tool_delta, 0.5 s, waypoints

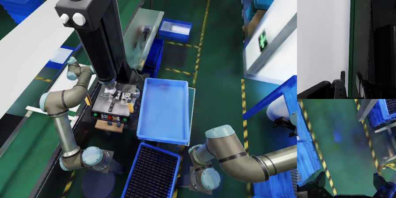R 808 888 292, 0 100 0, -81 0 58, 88. L -616 1221 890, 9 100 -2, 96 -9 -26, 23. Camera 1270, 0 86 50, 100 0 0

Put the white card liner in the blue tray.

R500500500500500500500 L500494556500500500499
